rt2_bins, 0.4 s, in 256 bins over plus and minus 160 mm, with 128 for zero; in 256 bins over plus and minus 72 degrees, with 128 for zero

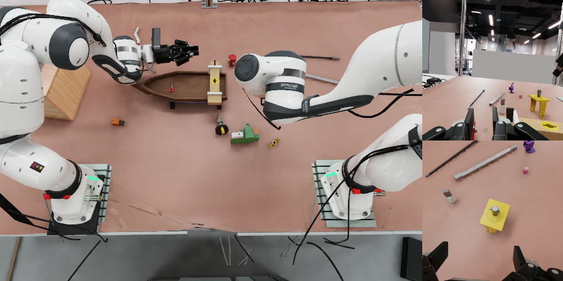R 287 -229 198, 30 -41 -86, -83 -56 -3, 87. L 538 60 158, 8 -100 4, -99 -8 11, 28. Camera -225 8 1027, 37 -1 -93, -2 -100 0

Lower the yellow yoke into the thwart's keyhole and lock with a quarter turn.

0 142 112 109 127 130 112 3 128 128 128 128 128 128 174
